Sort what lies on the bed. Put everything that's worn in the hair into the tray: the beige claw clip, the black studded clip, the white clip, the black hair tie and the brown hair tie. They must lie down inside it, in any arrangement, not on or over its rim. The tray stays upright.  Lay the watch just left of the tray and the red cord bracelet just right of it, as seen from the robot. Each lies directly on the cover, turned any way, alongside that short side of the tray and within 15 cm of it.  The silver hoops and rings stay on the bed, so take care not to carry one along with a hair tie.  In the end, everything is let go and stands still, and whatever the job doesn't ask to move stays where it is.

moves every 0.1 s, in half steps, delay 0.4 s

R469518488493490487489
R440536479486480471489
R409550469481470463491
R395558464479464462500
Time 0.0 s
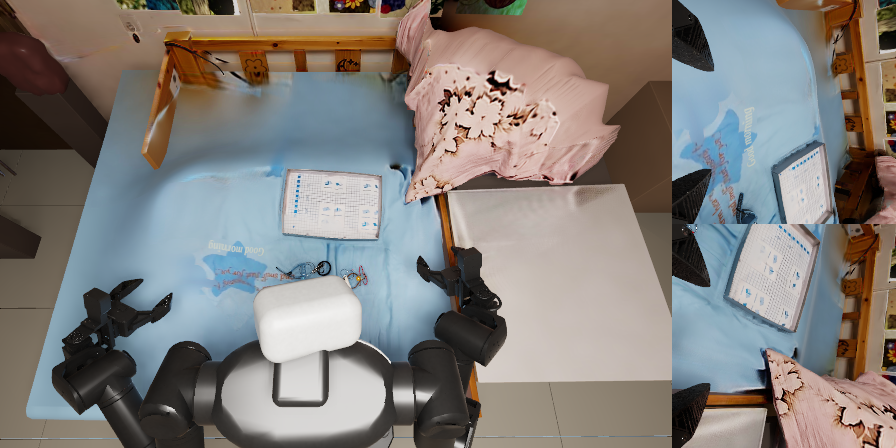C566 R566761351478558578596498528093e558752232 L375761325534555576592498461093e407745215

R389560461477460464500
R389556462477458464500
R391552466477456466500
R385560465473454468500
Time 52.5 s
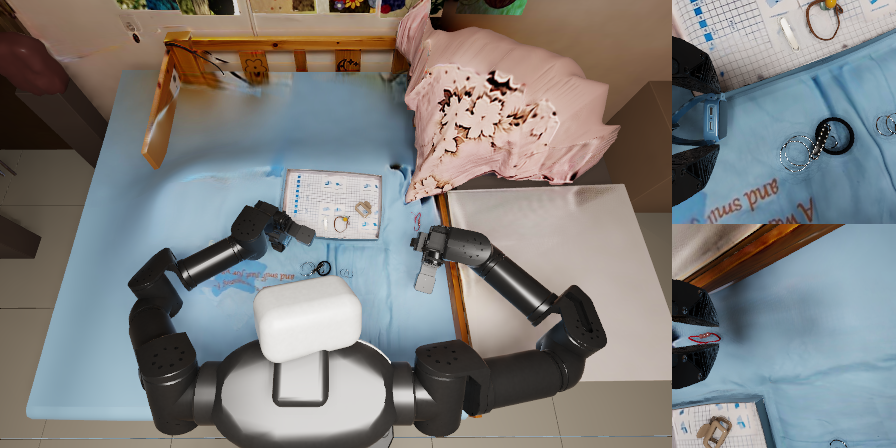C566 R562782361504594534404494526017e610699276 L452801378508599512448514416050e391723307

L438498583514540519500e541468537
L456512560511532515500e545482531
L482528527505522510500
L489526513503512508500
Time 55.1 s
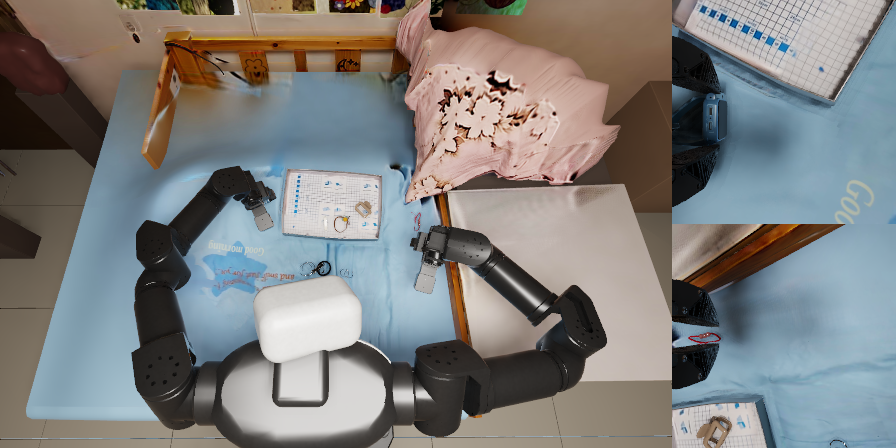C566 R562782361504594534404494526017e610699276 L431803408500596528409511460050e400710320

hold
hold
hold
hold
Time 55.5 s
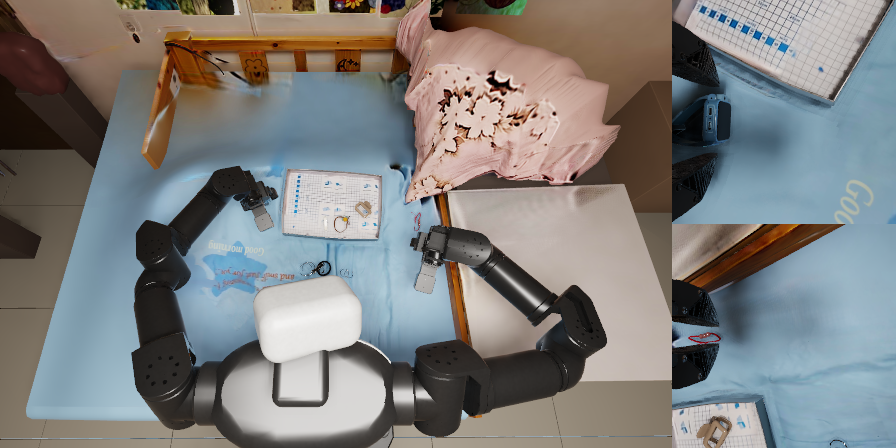C566 R562782361504594534404494526017e610699276 L431803408500596528409511460067e399710320

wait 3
L504466494498510502460
L509432489496520506460
L540434469495536508461
L568458441491548511480
L584496417489554511492
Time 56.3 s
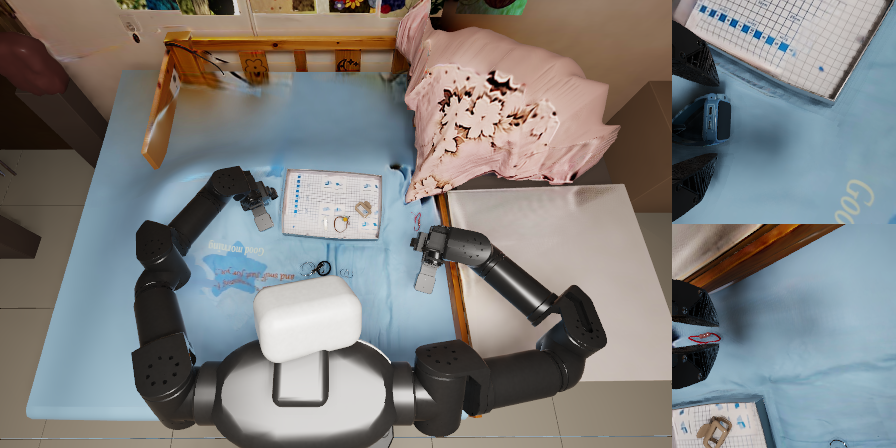C566 R562782361504594534404494526017e610699276 L432802407500597526408510463059e399709320

L590516415489552509500
L593528411489552509500
L593528411489554509500
L593528409489554507500e549522508
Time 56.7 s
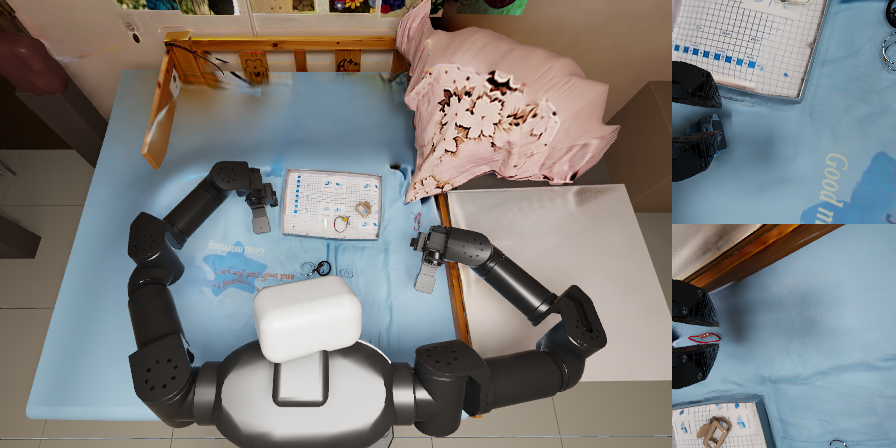C566 R562782361504594534404494526017e610699276 L440793398500598521401502488022e398705321

L593526411488552505500e555524506
L597530408488552503500
L595532408488554503500
L576544420488550503500
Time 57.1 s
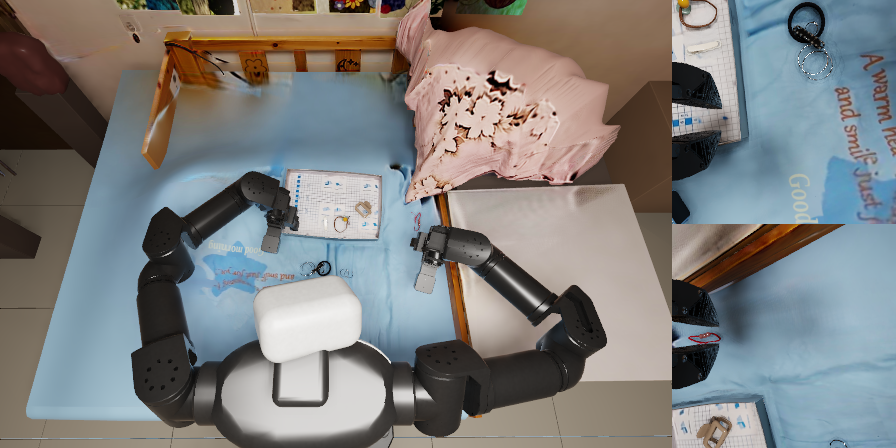C566 R562782361504594534404494526017e610699276 L460799378499599512405495531021e406707323

L559552437490546503500
L529550466492532503500
L515546483494520500500
L500526496498508500500
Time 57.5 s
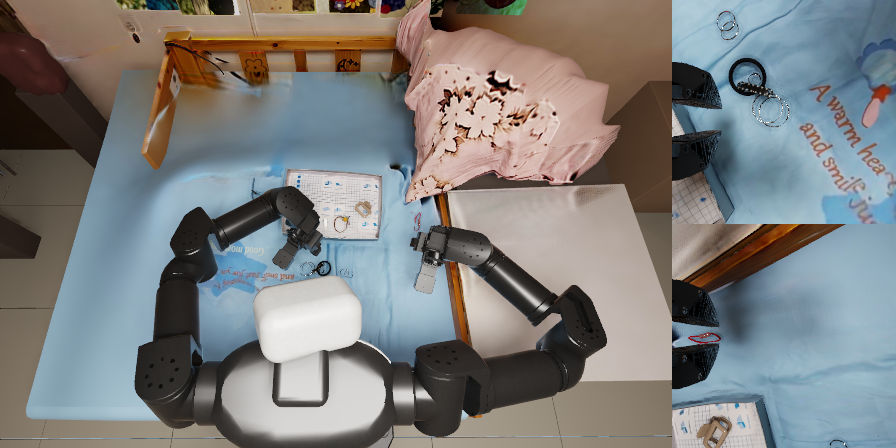C566 R562782361504594534404494526017e610699276 L478806360501600504423498564021e419710324

L500508496
hold
hold
hold
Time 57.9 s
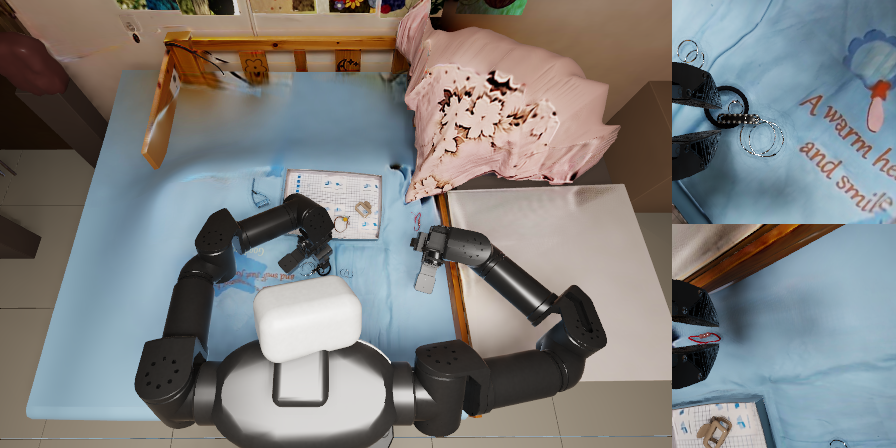C566 R562782361504594534404494526017e610699276 L482814356500600500435500576021e427711324

L500504498
L500508498
L500510498
L498508498
L500508498
L500508498
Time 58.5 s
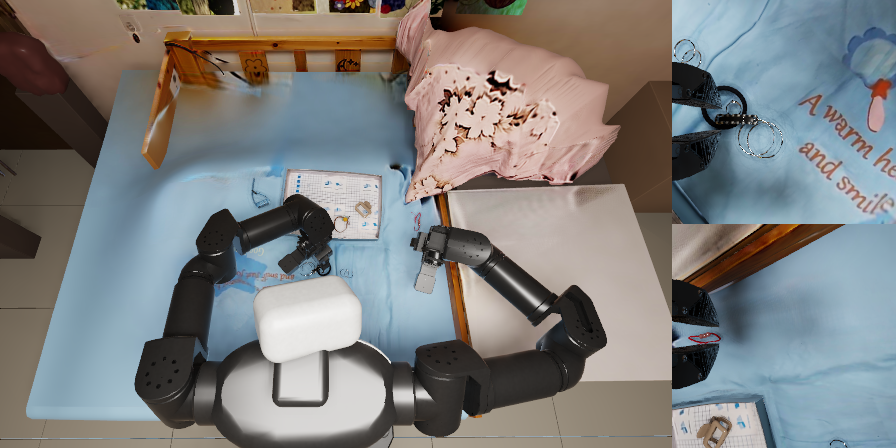C566 R562782361504594534404494526017e610699276 L482815356500600500435500576021e428711324

L500510498
L500510498
L500508498e504492504
L500508498e504492504
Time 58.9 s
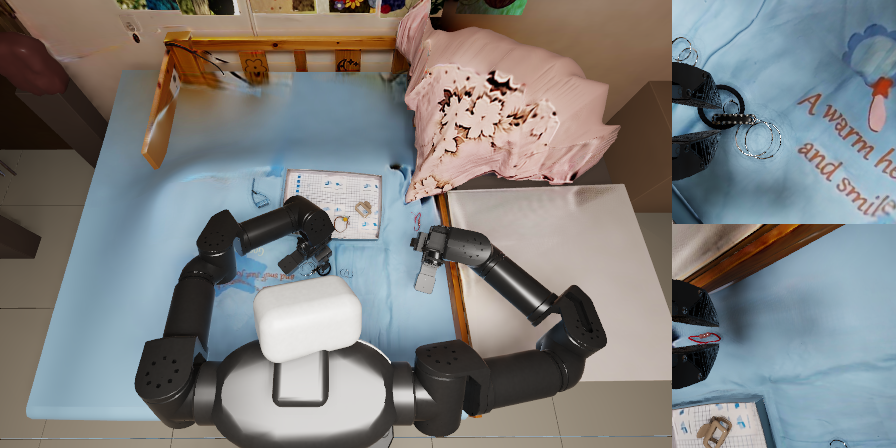C566 R562782361504594534404494526017e610699276 L482816356500600500435500576021e428712324

L496506502
L500506502
L502506502
L500508500
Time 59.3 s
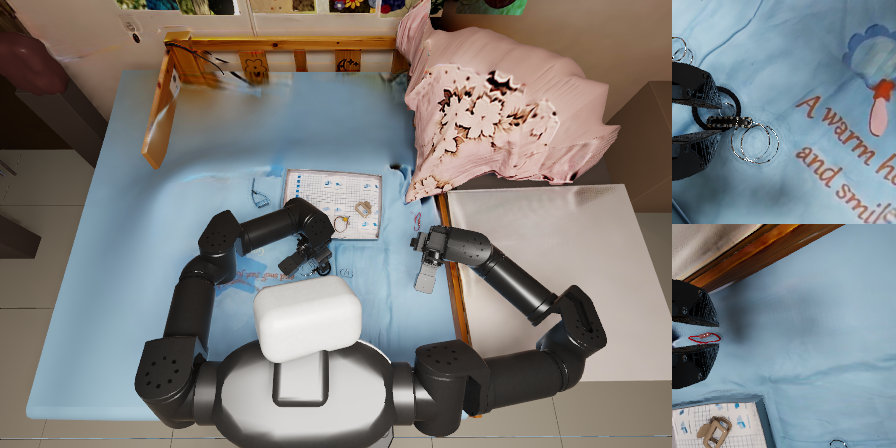C566 R562782361504594534404494526017e610699276 L482818355500600500435500576021e428712324

L500508498
L500508498
L502508500
L502510500
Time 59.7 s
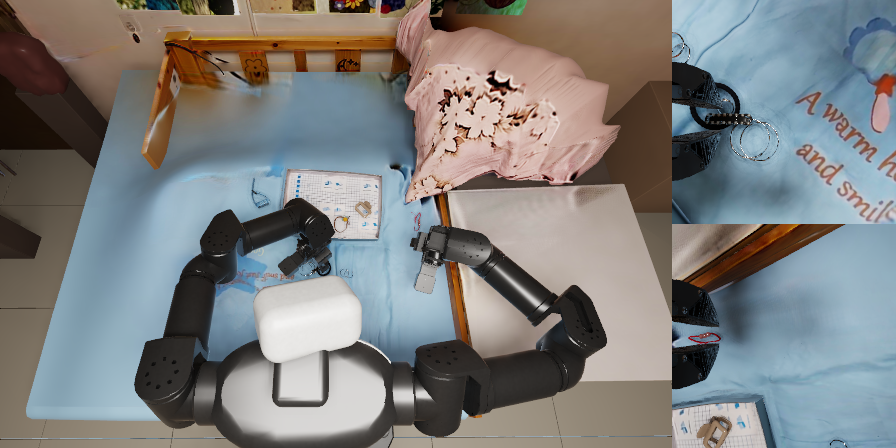C566 R562782361504594534404494526017e610699276 L482820356500600500435500576021e429712324

L502510498
L500506498
L500506498
L502508500
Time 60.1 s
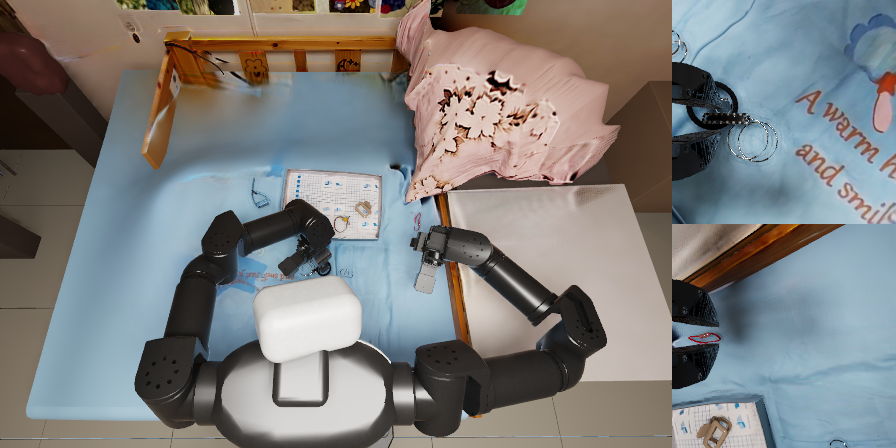C566 R562782361504594534404494526017e610699276 L482821356500600500435500576021e429712324

L502510498
L502506498
hold
hold
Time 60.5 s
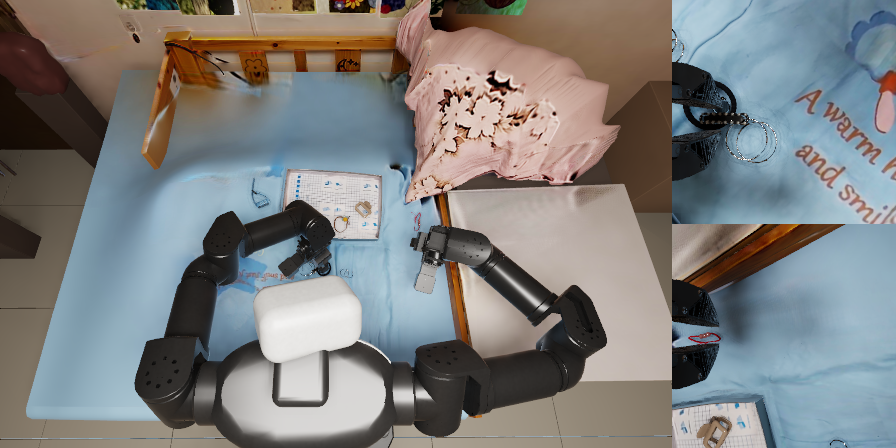C566 R562782361504594534404494526017e610699276 L482822356500600500435500576021e430712324

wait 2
L500500500500502500495
L500500500500502500495
L500500500500500500490
L500498500500500500491
L500498500500500500493
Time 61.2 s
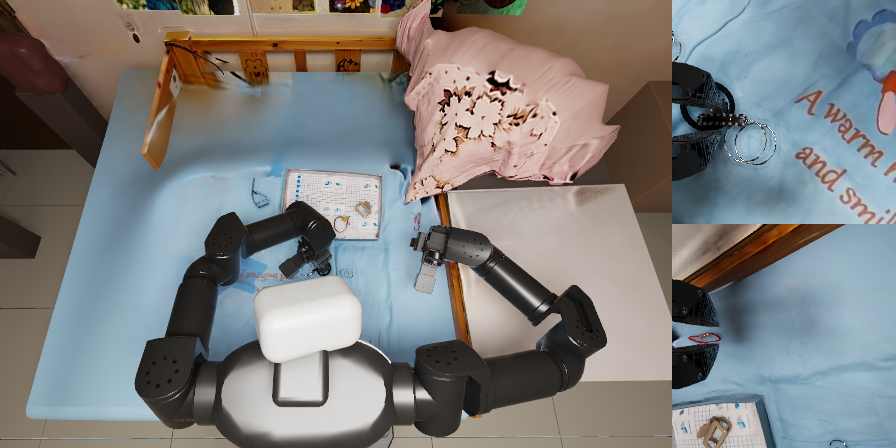C566 R562782361504594534404494526017e610699276 L482823355500600500436500576020e430713323

L500498502500500500494
L502498500500500500495
L500498500500500500495
L500498502500500500505
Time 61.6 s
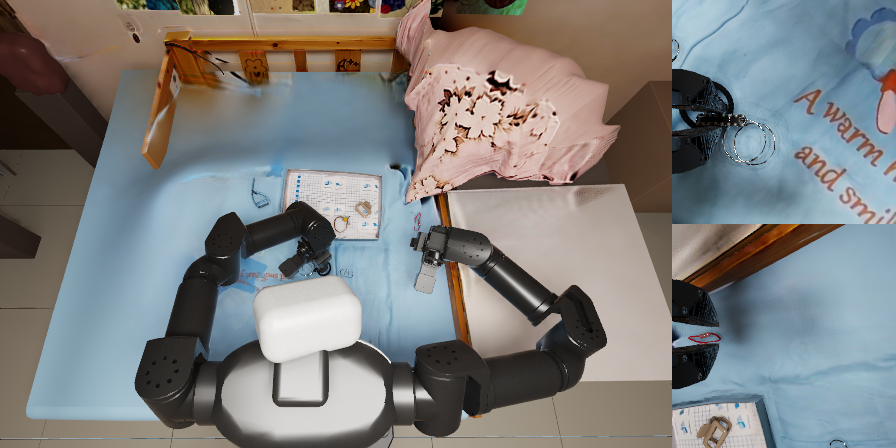C566 R562782361504594534404494526017e610699276 L482823355500600500436500577012e430713323

hold
hold
hold
hold
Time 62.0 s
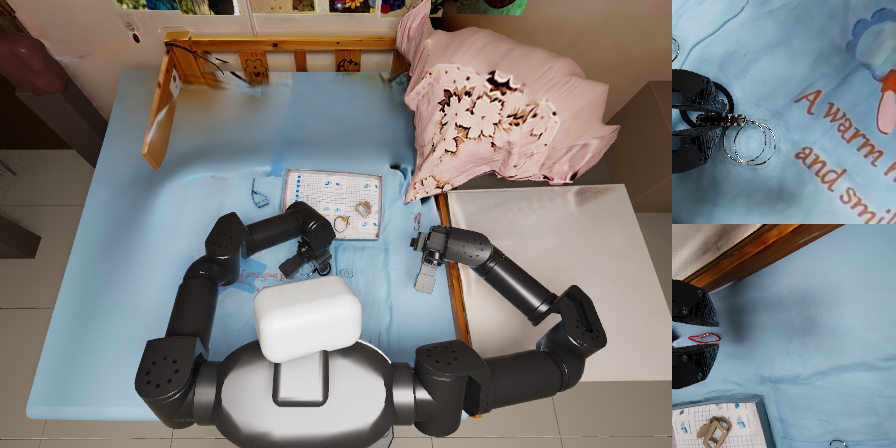C566 R562782361504594534404494526017e610699276 L482823355500600500436500577012e430713323

L508492501
L516486503
L518474503
L512466505
L508442503
L504422502
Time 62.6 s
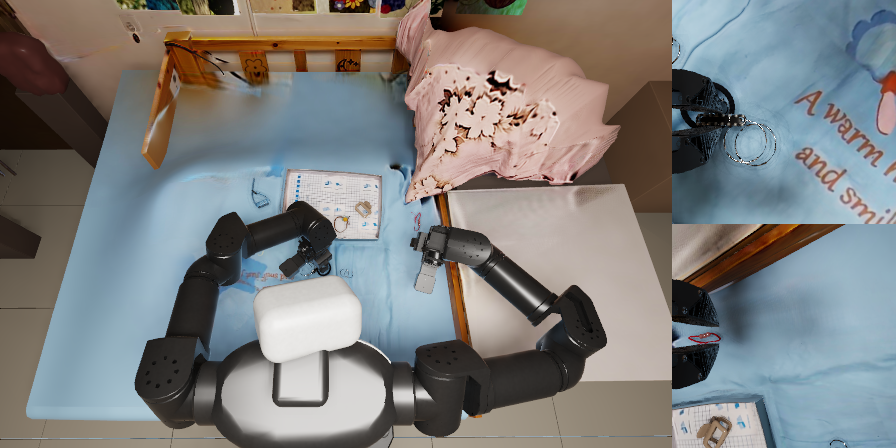C566 R562782361504594534404494526017e610699276 L483822355500600500436500577012e431712324

L502448506
L502482506
hold
hold
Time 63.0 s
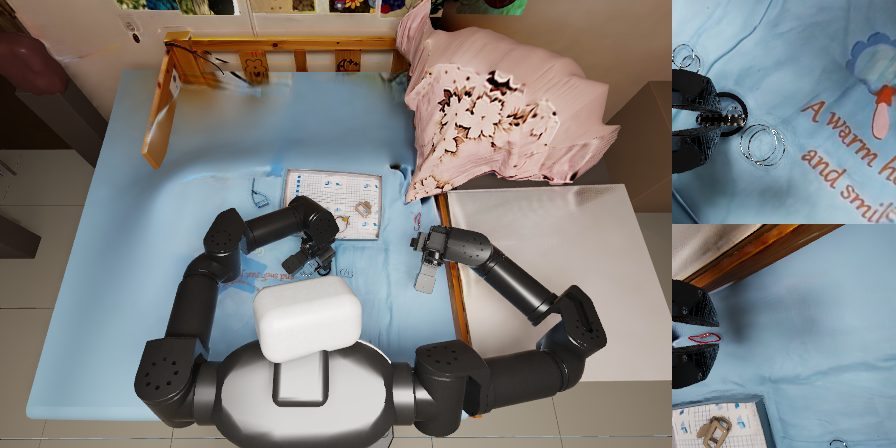C566 R562782361504594534404494526017e610699276 L484812355500600499436500577012e431710325

L494494529506484500500
L489488559510466497500
L482488578510454495500
L480488582511450493500
L480486584511450493500
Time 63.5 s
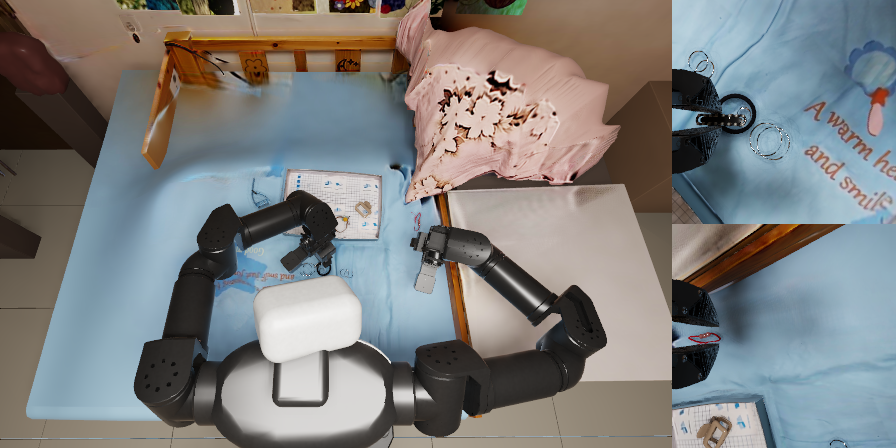C566 R562782361504594534404494526017e610699276 L485809358500600502433499574012e428708326

L478486582509450491500
L482488582511450489500
L480492580511450489500
L482510574509450487500
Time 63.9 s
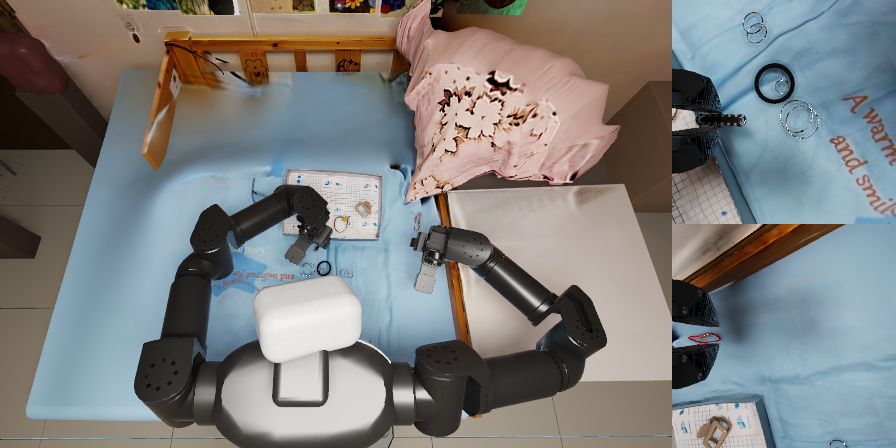C566 R562782361504594534404494526017e610699276 L481806375502599511412497547012e426708325

L483524569509452487500
L491542539505466490500
L497548516504480494500
L498544502502488496500
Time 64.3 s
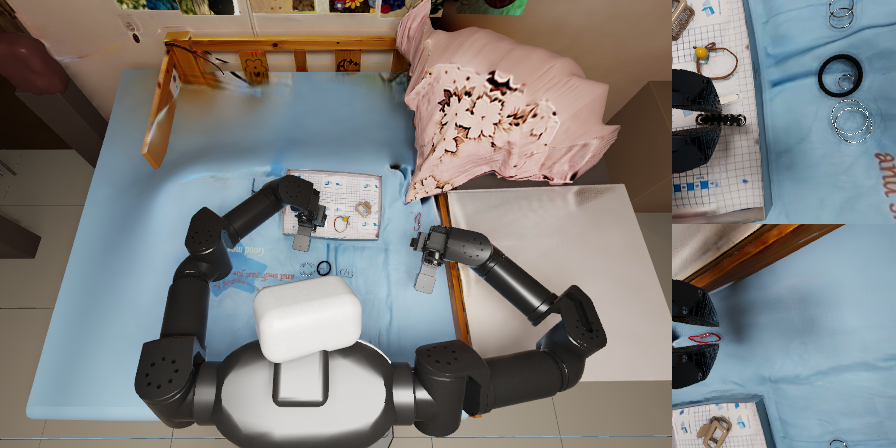C566 R562782361504594534404494526017e610699276 L478804393504598521401502512012e425710325

L500534496500494498500
L500520496
L500508498
hold
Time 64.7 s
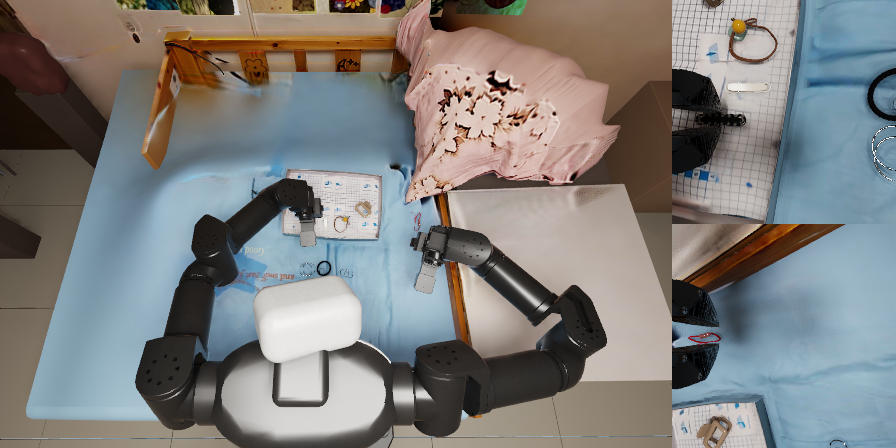C566 R562782361504594534404494526017e610699276 L477812399506596526400508494012e427714323

hold
hold
hold
L500502498500500500514
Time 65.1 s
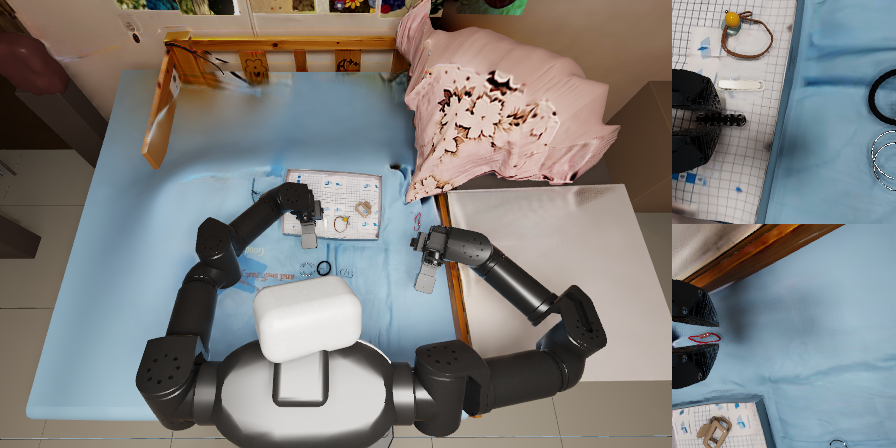C566 R562782361504594534404494526017e610699276 L476814398506597525401508493012e429715322

L502500498500500500513
L500500498500500500510
hold
hold
hold
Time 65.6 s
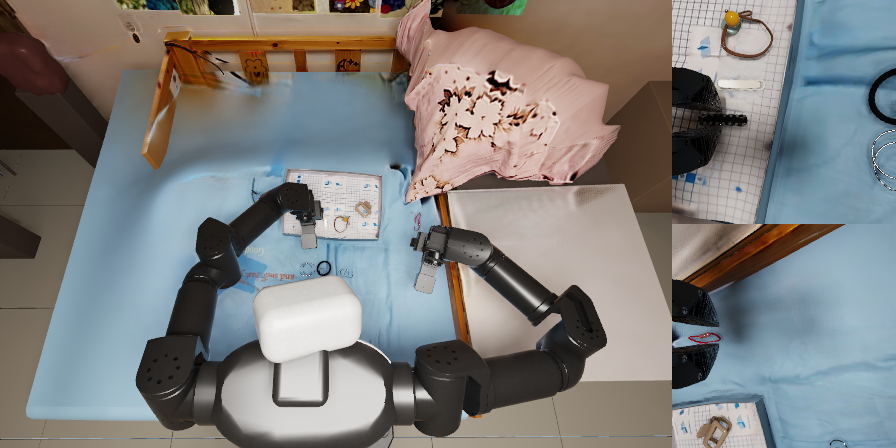C566 R562782361504594534404494526017e610699276 L477814398506597525401508493021e429715322

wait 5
L502466494498492494540
L503432486495486490540
L506438451490474479534
L511464415486462469515
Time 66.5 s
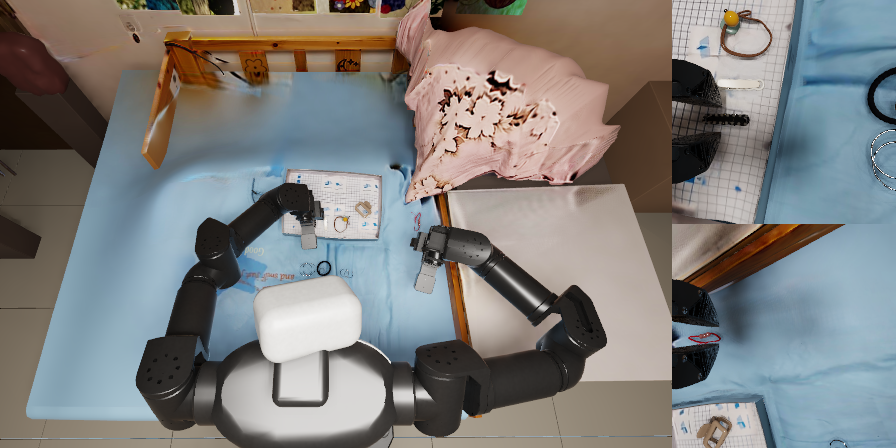C566 R562782361504594534404494526017e610699276 L476814398506597526401508493024e427715322

L507502385479458467506
L511518379480460469500
L510528377478460472500
L510530377474460472500
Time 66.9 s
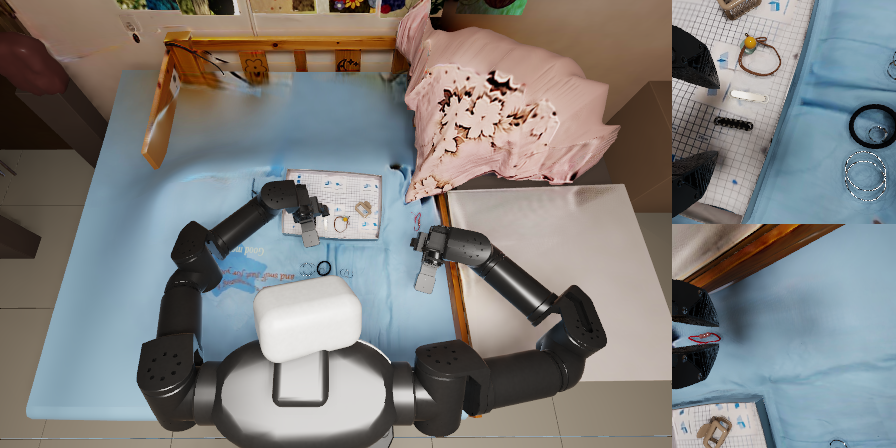C566 R562782361504594534404494526017e610699276 L477803389514597520406519472067e411721317

L516540396474462474500e475560414
L519548414476466478500e494556422
L522548450485478485500
L523540480491488491500
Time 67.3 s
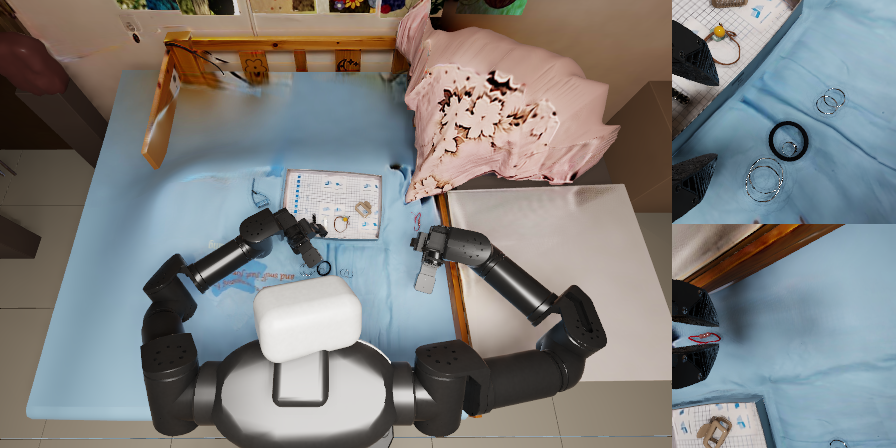C566 R562782361504594534404494526017e610699276 L479808365529595511425530441068e397734301

L512522499496494496500
L502508500
hold
hold
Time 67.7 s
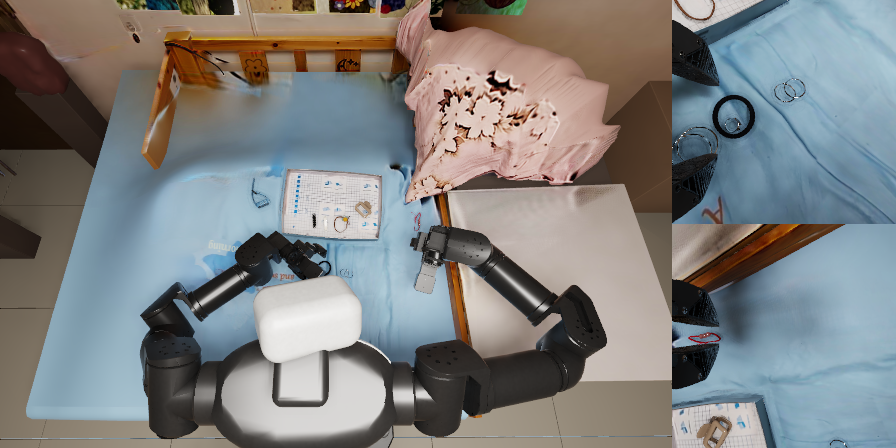C566 R562782361504594534404494526017e610699276 L483817354538592506440530426068e396742291

L504504502
L506506502
L504508502
L504508502500500502500
L504506502
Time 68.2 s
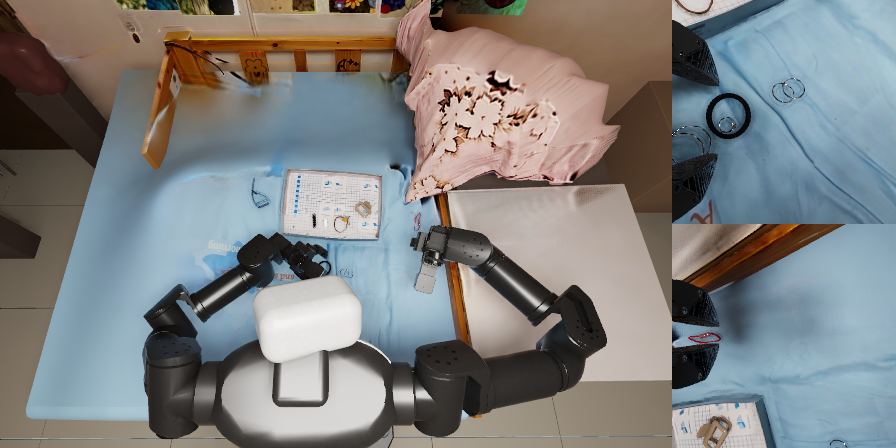C566 R562782361504594534404494526017e610699276 L483818354538592505441529425068e397743290

L504504504
L502506504500500502500
L504508504
L504506504
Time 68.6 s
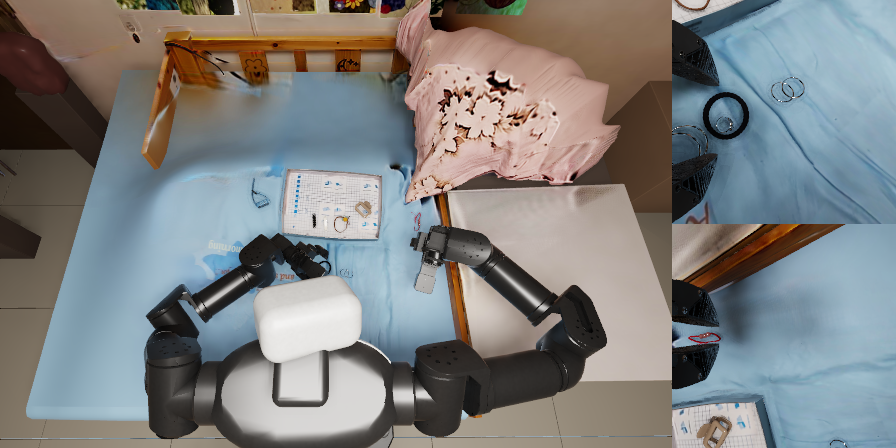C566 R562782361504594534404494526017e610699276 L484819353538592505441529425068e398743290

L502506504
L504506504
L504506504500502502500
L504506504
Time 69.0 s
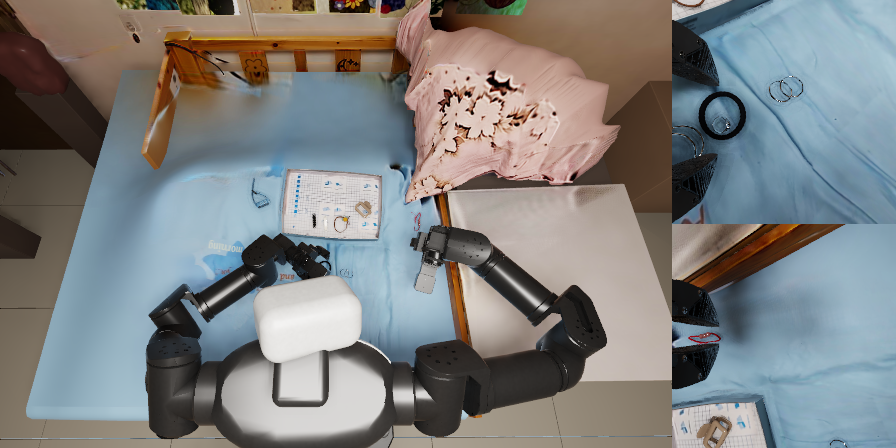C566 R562782361504594534404494526017e610699276 L484821353537593505441528424068e399743291

L504506506
L502506504
L502506504
L504506504
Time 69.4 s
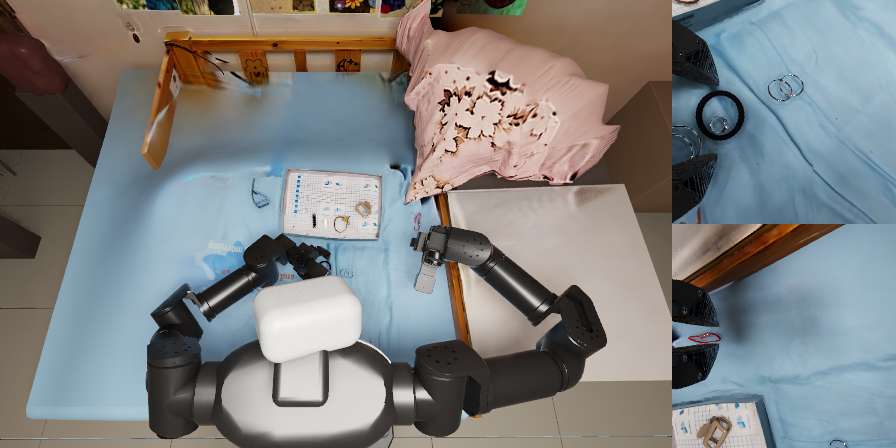C566 R562782361504594534404494526017e610699276 L485822354537593504440527425068e400743291

L504506504
L504506504
L502506504
L504506504
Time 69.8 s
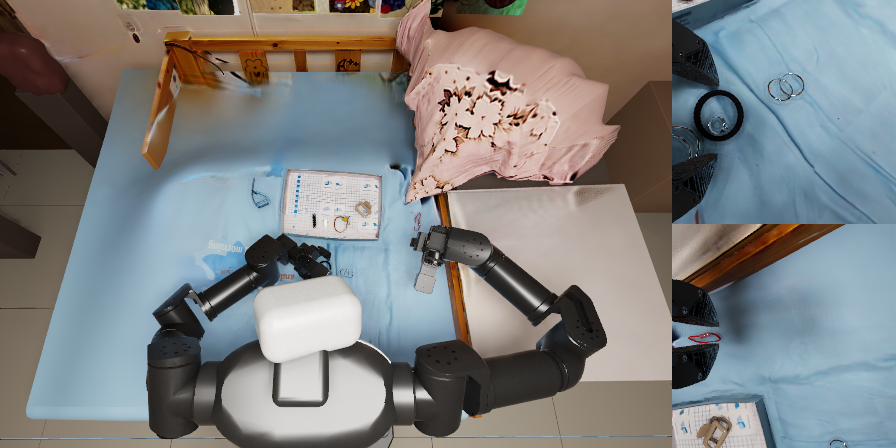C566 R562782361504594534404494526017e610699276 L485823354537593504440527425068e401744292

L504506504
L502506502
L500500500
hold
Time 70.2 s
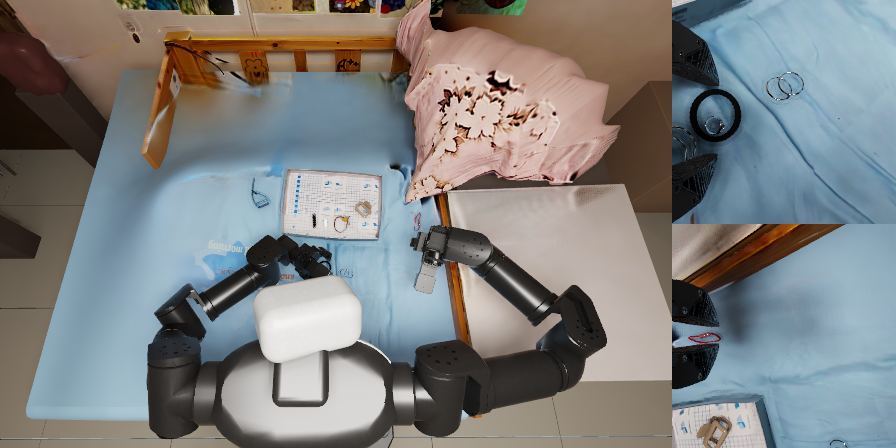C566 R562782361504594534404494526017e610699276 L486824354537593504440527425068e402744292

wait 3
L500500500500500500495
L500500500500500500495
L500500500500500500492
L500502500500500500492
L500502500500500500492
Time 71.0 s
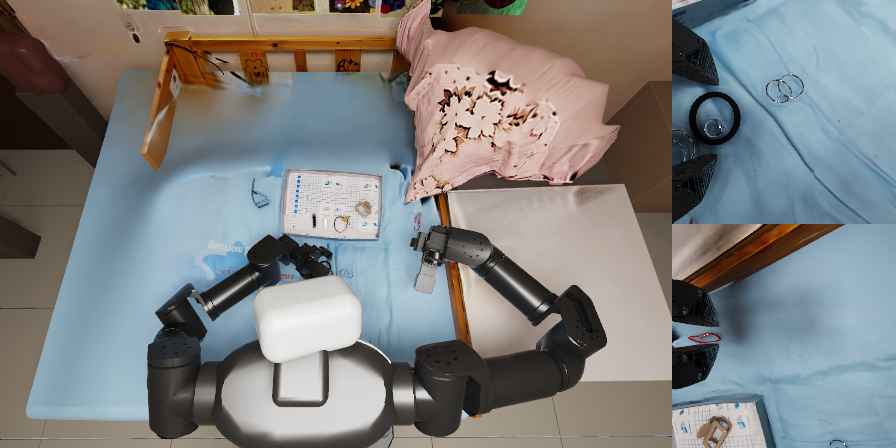C566 R562782361504594534404494526017e610699276 L486824354537593505440527425068e402744292

L500502500500500500492
L500502500500500500492
L500502500500500500492
L498504498500500500492
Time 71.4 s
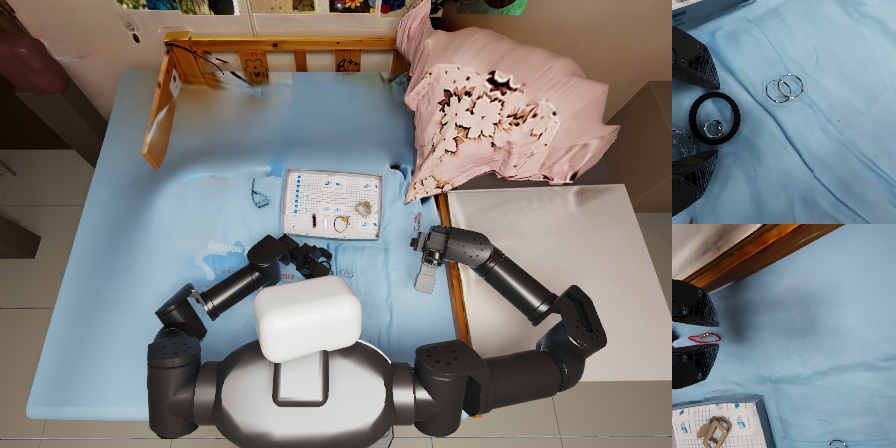C566 R562782361504594534404494526017e610699276 L486824354537593505440528425059e402744292

L498504496498500500492
L498504496498500500495
L498504498498500500495
L498504498498500500506
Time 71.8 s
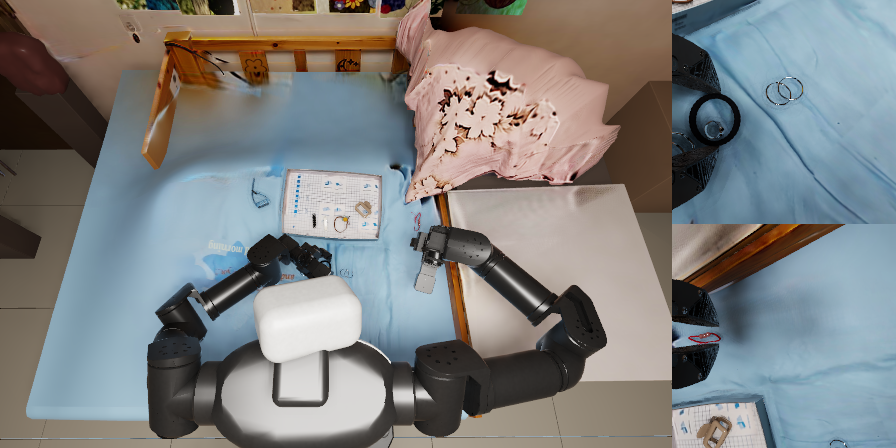C566 R562782361504594534404494526017e610699276 L487824355537593505440528425052e402744292

L498504498
L498504498
L498504498
L498504498
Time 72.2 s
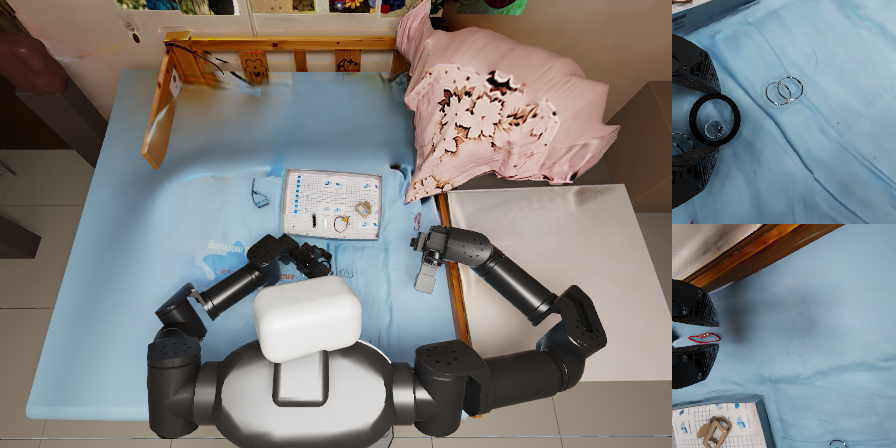C566 R562782361504594534404494526017e610699276 L487824355537593505440528425052e402744292

L498504498
L498504498
L498504498
L498494498
L498484498
L500470500
L502460502
L502444504
L502430504
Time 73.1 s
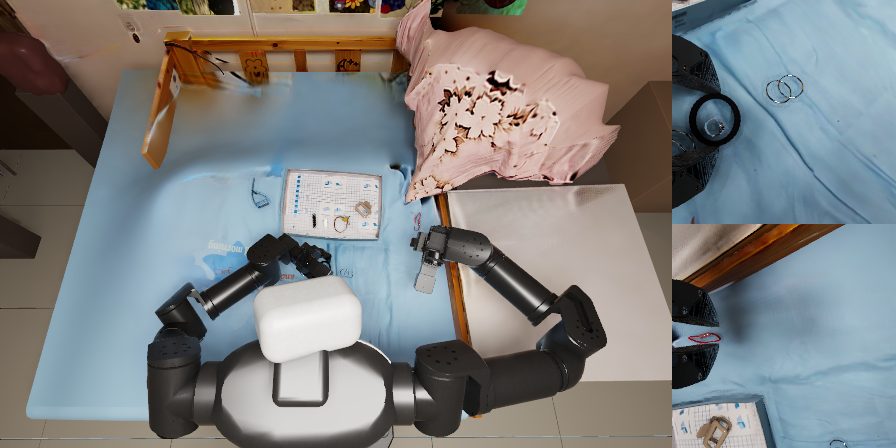C566 R562782361504594534404494526017e610699276 L486823354537593504440527425052e402743292

L503450508
L503480508
L500496504
L500496504
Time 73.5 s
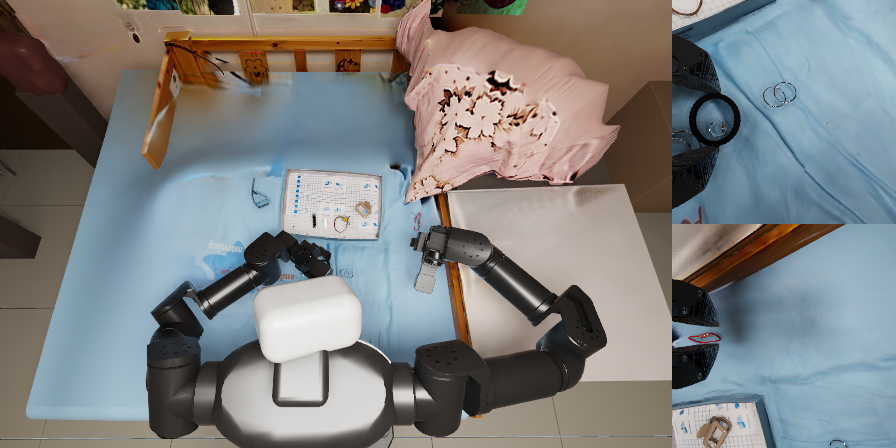C566 R562782361504594534404494526017e610699276 L486813353536593503440526425052e400743292

L500496504
L500496504
L500496504
hold
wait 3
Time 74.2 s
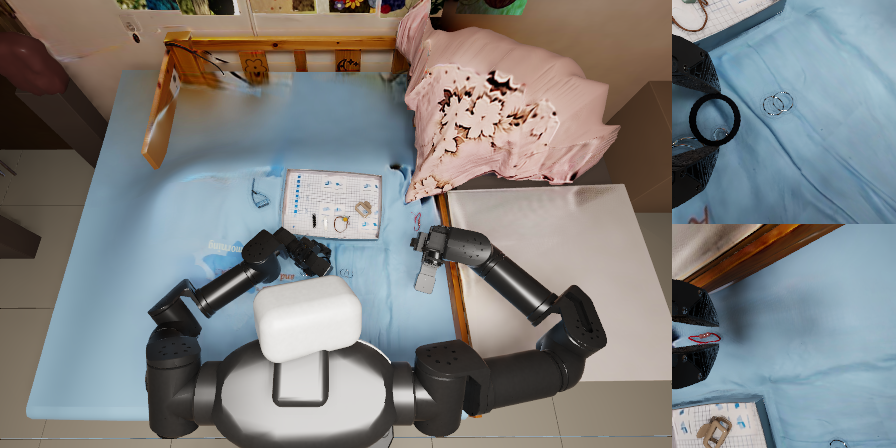C566 R562782361504594534404494526017e610699276 L486811354537593504440527425052e399742293

L485494533505496508500
L469488569507494513500
L458480604512492519500
L449478618514492523500
L447476624514492523500
L447476624512492523500
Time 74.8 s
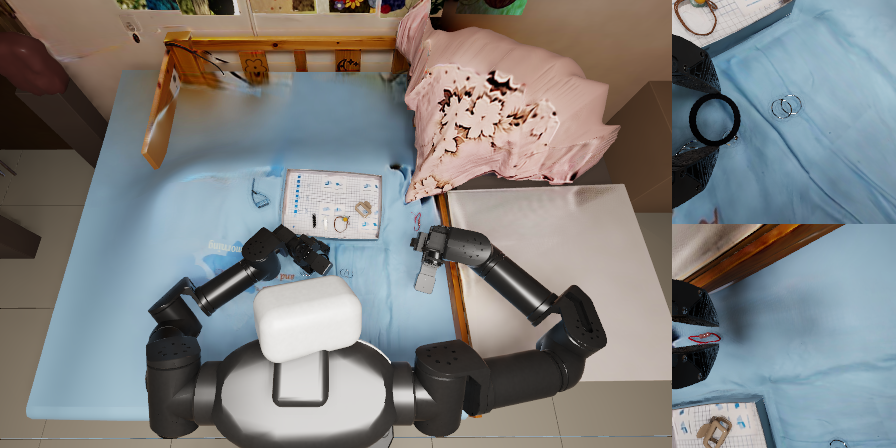C566 R562782361504594534404494526017e610699276 L484810359534594506440526424052e400741295

L447488620514490523500
L447500618514490523500
L464530577509494517500
L479548544507496513500
